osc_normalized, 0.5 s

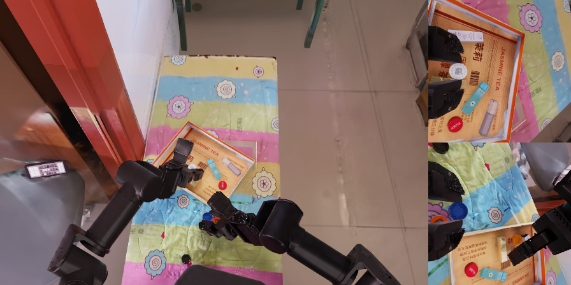R 413 53 68, 35 55 -76, 83 -56 -2, 30. L 588 123 66, 56 -21 -80, -36 -93 0, 29. Camera 42 7 1267, 48 3 -88, 6 -100 0

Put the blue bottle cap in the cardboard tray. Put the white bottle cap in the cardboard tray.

[0.660, 0.063, -0.077, 0.009, -0.004, 0.460, 1.00, 0.514, -0.084, -0.205, -0.030, -0.083, 0.139, 1.00]
